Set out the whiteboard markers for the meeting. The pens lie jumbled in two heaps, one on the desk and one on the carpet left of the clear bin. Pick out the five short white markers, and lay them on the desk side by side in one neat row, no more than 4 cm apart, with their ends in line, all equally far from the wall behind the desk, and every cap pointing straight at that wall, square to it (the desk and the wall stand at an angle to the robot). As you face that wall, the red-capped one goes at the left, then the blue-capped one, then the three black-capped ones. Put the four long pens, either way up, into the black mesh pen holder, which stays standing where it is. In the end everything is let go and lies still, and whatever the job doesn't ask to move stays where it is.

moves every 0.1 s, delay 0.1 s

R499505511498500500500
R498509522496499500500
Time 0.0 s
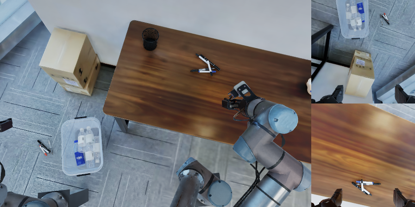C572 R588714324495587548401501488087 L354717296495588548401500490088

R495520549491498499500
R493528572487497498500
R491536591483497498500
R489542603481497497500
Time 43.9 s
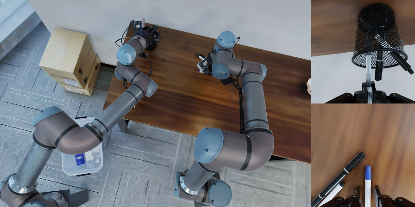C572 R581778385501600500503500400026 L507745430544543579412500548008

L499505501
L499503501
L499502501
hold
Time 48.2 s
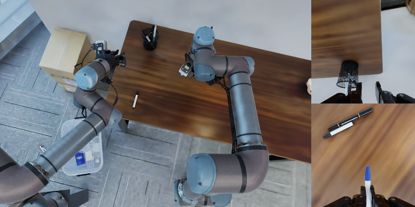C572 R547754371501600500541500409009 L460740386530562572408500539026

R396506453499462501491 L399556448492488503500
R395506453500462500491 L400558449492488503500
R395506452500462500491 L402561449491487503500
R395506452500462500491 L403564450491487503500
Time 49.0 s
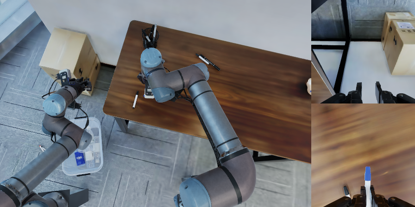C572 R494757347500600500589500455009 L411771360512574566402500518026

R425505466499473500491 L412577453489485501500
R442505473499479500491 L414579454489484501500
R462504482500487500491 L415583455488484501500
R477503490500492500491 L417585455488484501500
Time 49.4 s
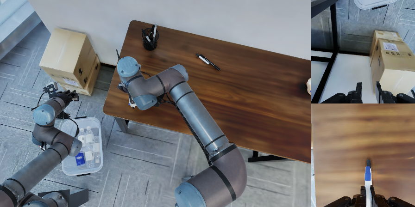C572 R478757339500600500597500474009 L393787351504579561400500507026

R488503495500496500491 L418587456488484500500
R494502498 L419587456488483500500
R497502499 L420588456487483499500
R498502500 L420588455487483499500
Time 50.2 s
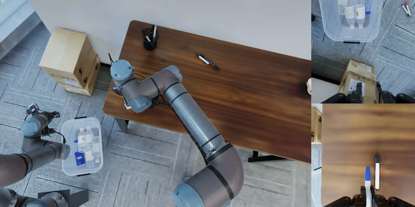C572 R473758337500600500598500479009 L352831329490590542403500477026

L422588455488484496500
L423589456488484496500
L424590457489484496500
L425592458489484496500
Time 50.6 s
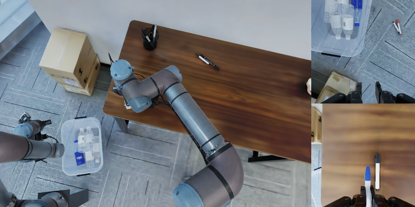C572 R473758337500600500598500479009 L335849320488594533406500466026

L428594459490485496500
L430596460490486495500
L433599461491486495500
L435601462492487495500
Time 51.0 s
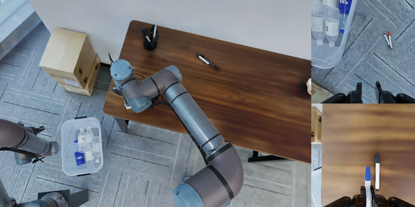C572 R473758337500600500598500479009 L316874309488597522412500453026

L438603464492488495500
L441605466493489496500
L446608468493490496500
L450611469494491496500
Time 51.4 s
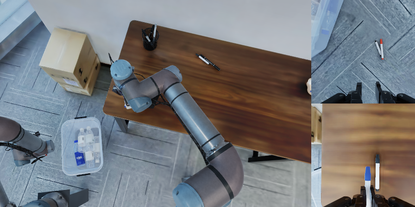C572 R473758337500600500598500479009 L301899301490598515417500444026

L456610472495492497500
L461609474496493497500
L470591479497495498500
L478573483498497498500
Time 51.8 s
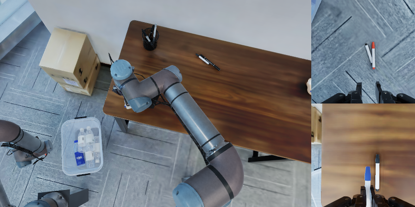C572 R473758337500600500598500479009 L291924295492599511421500439026

L487549488
L493530492
L496517495
L498509496
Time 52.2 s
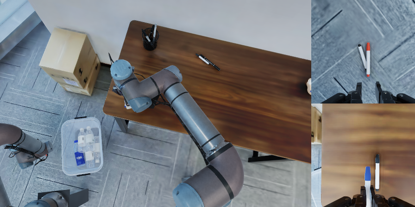C572 R473758337500600500598500479009 L287935293493599510422500438026

L499504497
L500501498
hold
L501498500
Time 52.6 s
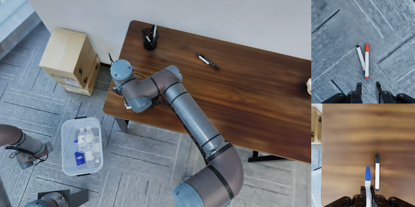C572 R473758337500600500598500479009 L287937292493599509422500438026

L501497501
L501497501
L501497501
L500497502
L500498502
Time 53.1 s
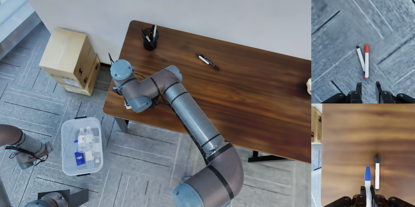C572 R473758337500600500598500479009 L287937292493599509422500438026

hold
hold
hold
hold
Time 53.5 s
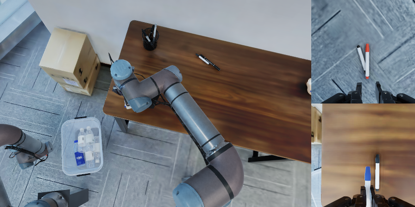C572 R473758337500600500598500479009 L287936293493599509422500438026

hold
R501508504 L499511500
R503515508 L499521500500499501500
R504531515 L499540499501499501500
R505544519 L500556498502499502500
R504547517 L500557499
R504546514 L501555498
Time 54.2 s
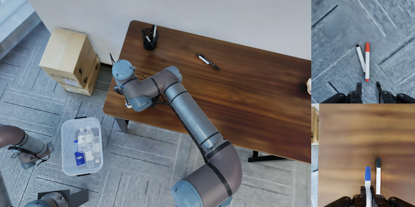C572 R474765341500600500598500479009 L287946293492599511422500437026

R503539509 L501545498
R502533505 L501537498
R501525503 L501527498
R501519501 L501520498
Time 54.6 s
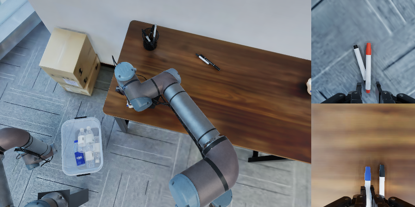C572 R475774343500600500598500479009 L287956293491599512422500437026

R500513501 L501514498
R500508501 L501509498
R500505501 L501506498
R500503500 L501503498
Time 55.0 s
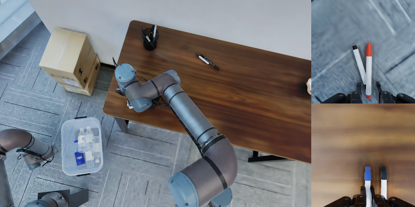C572 R475777343500600500598500479009 L287959293491599512422500437026

R500502500 L501502498
R501502500 L501502498
R500502500 L501501499
hold
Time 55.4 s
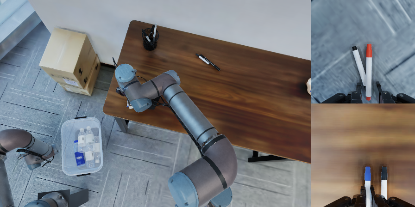C572 R475777343500600500598500479009 L287960293491599511422500437026

hold
hold
hold
hold
R500499500500500500514 L500500500500500500474
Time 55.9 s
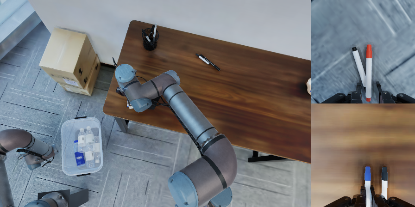C572 R475777343500600500598500479009 L287960292491599511422500437026

R500499500500500500507 L500500501500500500474
R500499500500500500507 L500500501500500500474
R500499500500500500507
R500496500500500500505 L500497500500500500486
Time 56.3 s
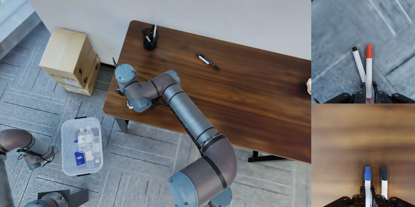C572 R475777343500600500598500479015 L287960292491599511422500437011

R500493500 L500494500500500500491
R500484500 L499485500500500500491
R500475500 L499476500500500500491
R499455493 L498454502
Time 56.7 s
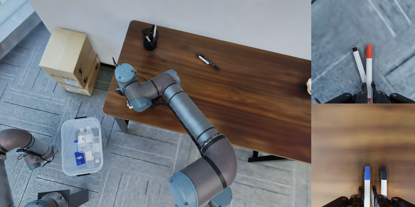C572 R475776343500600499598499479016 L287958292491599511422500437009

R497439487 L497434503499500499491
R496438483 L495417505498500498491
R495443481 L494406507497500498491
R496460485 L495417506497500498491
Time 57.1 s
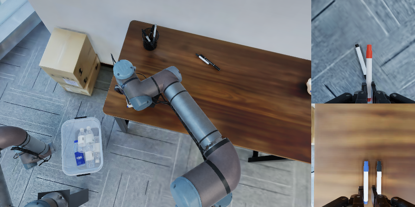C572 R474764341500600499598500479016 L287945293492599510422500437009

R497474489 L495431505498500498491
R498485494 L497453503
R499492496 L498471501
R499495498 L499484500
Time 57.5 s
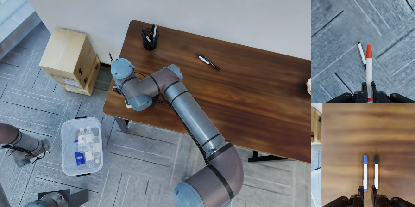C572 R474757338500600499598500479016 L285927295493599508422500437009

R499497499 L499492500
L499496500
hold
hold
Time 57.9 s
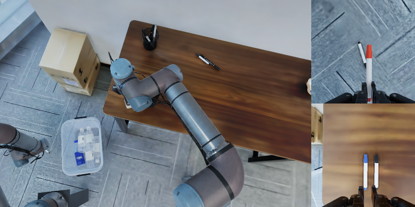C572 R473756337500600500598500479016 L285925295494599508422500437009

hold
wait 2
R510501505500497500508 L504490501
R520501508500495500508 L507479501500498500491
R544501518500489500508 L518452503499495500491
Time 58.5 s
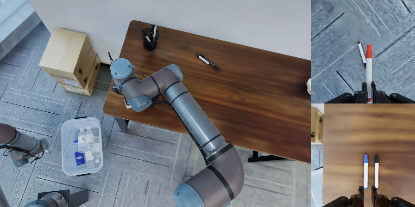C572 R474756338500600500598500480016 L285924295494599508422500437009

R566500527501484500508 L528429506499492500491
R584499535501480500505 L539412507499487500491
R596499539502477500500 L547402509499483500491
R603499542502475500500 L555398509499479499491
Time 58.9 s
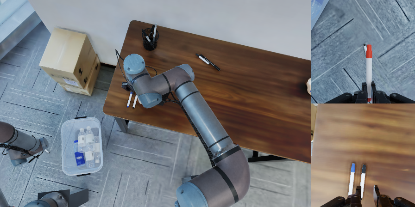C572 R490756345500600501600500494024 L292906296493600507428500431009

R607499543502474500500 L560398510499476499491
R608499543502474500500 L565399510499473499491
R609499543501474500500 L568401511499471499491
R609499543501474500500 L571403511499469499491
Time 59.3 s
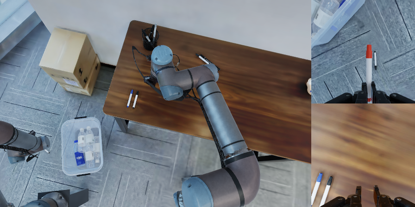C572 R515755356500600502599500515024 L307882300493600505443500418009

R609499543501474500500 L573404511500468499491
R609499543502474500500 L576406511500466499491
R609499543502474501500 L578408512500465499491
R609499544502473501500 L579409512499464499491
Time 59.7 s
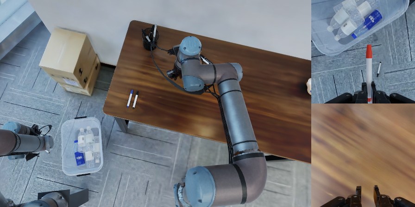C572 R541755367499600503593500537024 L324858303493600503468500405009

R609499544502473501500 L580410512499464499491
R609499544501473501500 L581411512499463499491
R610500544501474501500 L582411512500463499491
R605500542501475501500 L582411512500462499491
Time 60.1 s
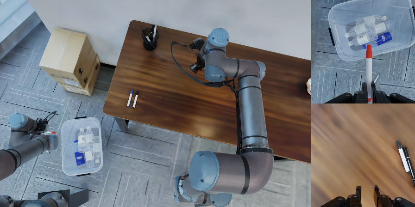C572 R567754378497600504582500557024 L343837307494600500498500400009

R600500540501476501500 L582410514501462499491
R581500532501480501500 L582410514501462498491
R564501525500485501500 L582410514501462498491
R542501516500490501500 L584411514501463498491
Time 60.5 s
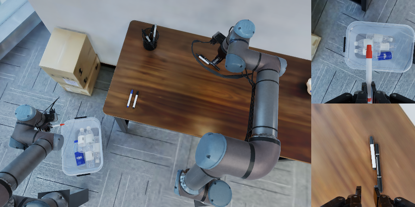C572 R589754388495600505570500571024 L363815311495600499530500405009

R525501509500494500500 L585412514501463498491
R514501505500497500500 L587414515501464499491
R507501502 L590417515501464499491
R504501501 L593421516501465499491
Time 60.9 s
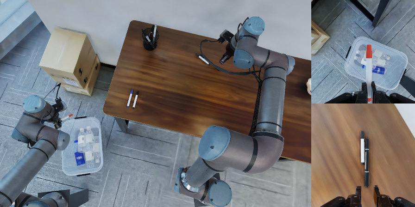C572 R595754390495600505567500574024 L383795315497600498558500418009

R502501500 L596424516501465499491
L600430517501466499491
L603434517501467499491
L606442518501469499491
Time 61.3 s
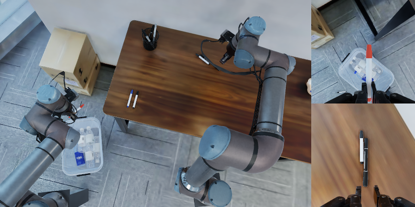C572 R596754390495600505567500575024 L403779319498600498577500436009

L609448519501470499491
L612456519501472499491
L614462520501474499491
L613470519501477499491
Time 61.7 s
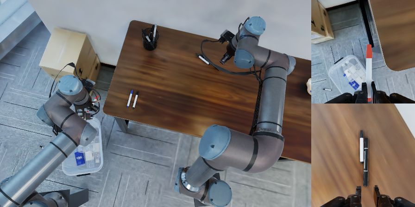C572 R596754390495600505567500575024 L432764325499600499592500460009

L610477519501479500491
L591484515500484500491
L573490512500488500491
L548495508500492500491
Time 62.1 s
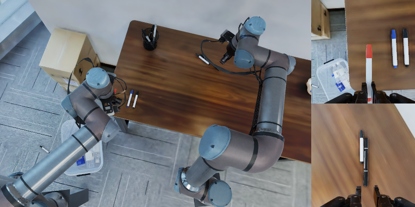C572 R596754390495600505567500575024 L457759330500600499597500475009

L530498505500495500491
L516499502
L509500501
L505500500
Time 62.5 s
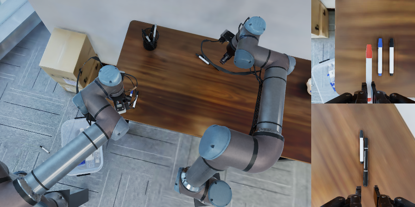C572 R596754390495600505567500574024 L463758331500600499598500479009

L503500500
hold
hold
hold
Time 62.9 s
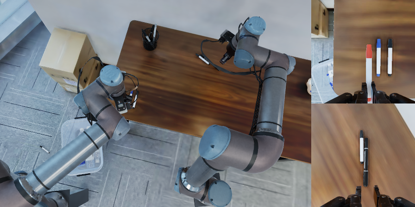C572 R596754390495600504567500575024 L464758331500600499598500479009

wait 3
R499509501502500502500 L500508504
R499518501504500505500 L501516508
R497536503507500508500 L503531514
R497551503510500511500 L503543518
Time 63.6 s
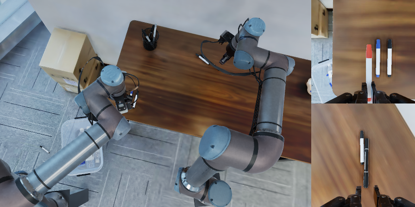C572 R595756390493600506567500575024 L465760332500600499598500479009

R497554503509500510500 L503546516
R498553502508500509500 L502545512
R499544501505500506500 L500538508
R500537501503500504500 L499532504
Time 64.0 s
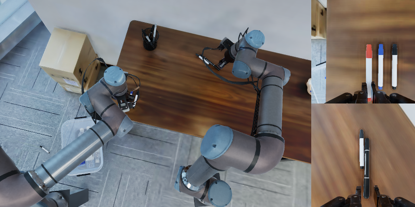C572 R595770391485598514566500575024 L466771336500600499598500479009

R500528500 L499524502
R500521500 L499518501
R500514500 L499512501
R501509500 L499507501
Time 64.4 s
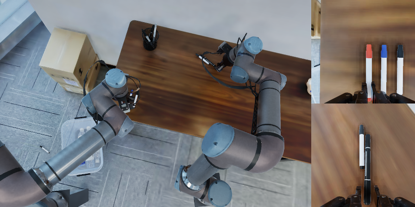C572 R594776391483597515566500575024 L466776336500600499598500479009

R501506500 L499504501
R501504500 L499503501
R501503500 L499502500
R501502500
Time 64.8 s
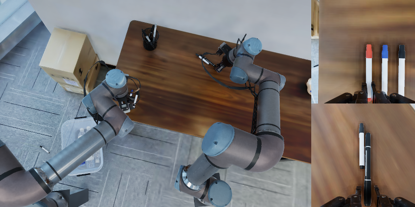C572 R594777391483597515566500575024 L466777336500600499598500479009

hold
hold
hold
hold
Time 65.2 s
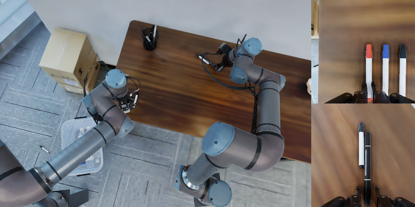C572 R595777391483597515566501575024 L465777336500600499598500479009

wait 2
R499499500500500500476 L500499500500500500514
R500499500500500500476 L500499500500500500507
R500499500500500500476 L500498500500500500507
L500498500500500500507
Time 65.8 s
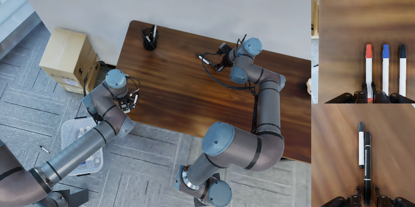C572 R595777391483597515566501575020 L465777336500600499598500479011

R500497500500500499484 L500495500
R500495501500500499488 L500493501
R500489500500500499488 L500484501
R499483500500500500488 L500476500
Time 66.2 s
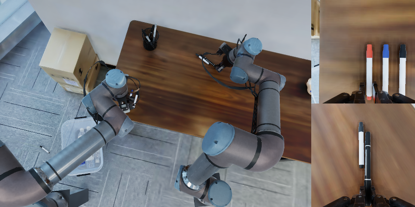C572 R595777391483597514567501575012 L465776336500600499598500479016

R500468500 L499457494
R501455499500500499490 L497440488
R504442496498500497490 L497440485
R507433494497500495490 L497445483
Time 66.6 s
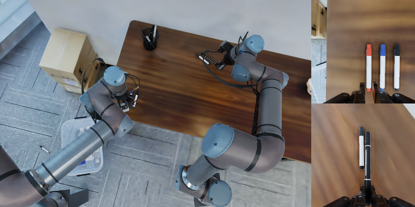C572 R595769391483598514567501575012 L465766335500600499598500479016

R507439493496500495490 L498461487
R506448493496500495490 L499476491
R504465495497500497490 L500487495
R503478496 L500493497
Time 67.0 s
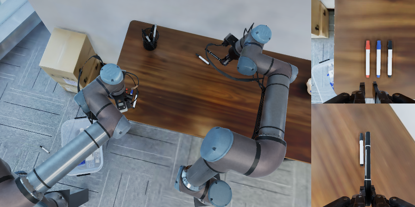C572 R596757390487598511567500575012 L464757332500600499598500479016

R501488498 L501497499
R501494499 L501498499
R500496500
R500498500
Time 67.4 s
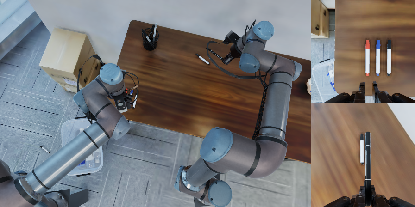C572 R597753389488599510567501575012 L464756331500600499598500479016

hold
hold
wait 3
R495498502499506499490 L489502498500499500506
R491497504498512497490 L478503495500499500506
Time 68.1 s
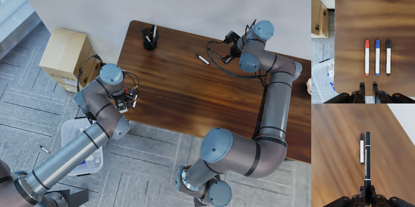C572 R597752389488599510567501575012 L464756331500600499598500479016

R477492510494528495490 L452508488500496500506
R466487515491542493490 L429513482500494500506
R455485519486555492490 L411520477500492500500
R447482522483564492490 L400526474500490500500
